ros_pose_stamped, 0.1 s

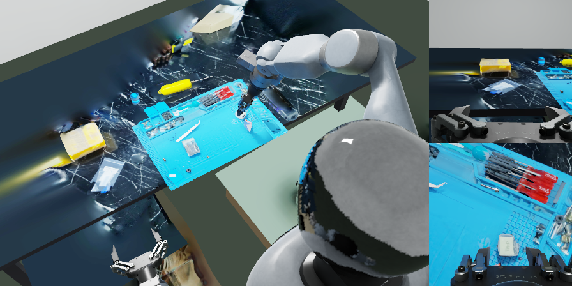R 656 -342 40, 25 11 -96, 37 -93 -1, 50. L 418 207 113, 95 -14 -28, -14 -99 2, 103. Camera -57 269 1128, 48 -33 -81, -56 -83 0
right_pose: {position: {x: 0.6563, y: -0.3422, z: 0.0397}, orientation: {x: -0.972, y: -0.188, z: -0.135, w: 0.030}}
right_gripper: {position: 0.0501}
left_pose: {position: {x: 0.4178, y: 0.2069, z: 0.1132}, orientation: {x: 0.798, y: -0.048, z: 0.598, w: 0.051}}
left_gripper: {position: 0.1032}

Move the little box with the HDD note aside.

right_pose: {position: {x: 0.6600, y: -0.3395, z: 0.0373}, orientation: {x: -0.972, y: -0.188, z: -0.137, w: 0.030}}
right_gripper: {position: 0.0506}
